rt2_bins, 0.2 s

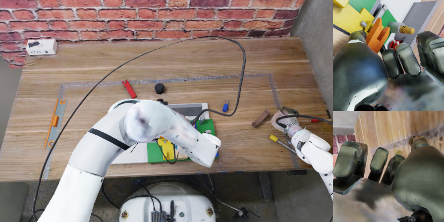R 499 -516 71, 25 -40 -88, -90 -42 -6, 27, tips 41 -142 239, 43 -177 239, 32 -140 150, 53 -143 142, 67 -149 120. L 462 -17 94, 1 37 -93, 100 4 3, 38, tips -9 142 239, -8 191 237, 4 149 142, 22 154 132, 41 162 118. Camera 0 22 1123, 48 -2 -88, -5 -100 0

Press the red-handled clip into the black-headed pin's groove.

0 131 116 126 127 129 120 176 128 128 128 128 128 128 128 128 128 128 128 128 128 128 128 128 128 128 128 128 128 146 128 128 128 128 128 128 128 128 128 128 128 128 128 128 128
